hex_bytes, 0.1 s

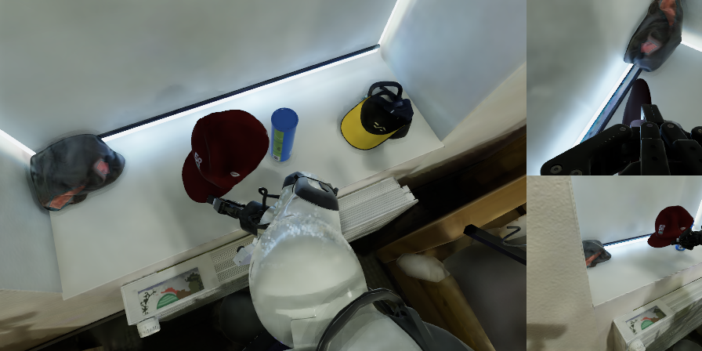R -128 764 255, -83 35 44, -46 -87 -18, 1. Camera 914, 0 92 39, 100 0 0

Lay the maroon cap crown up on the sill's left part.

91C83B8AB79084A832FFD
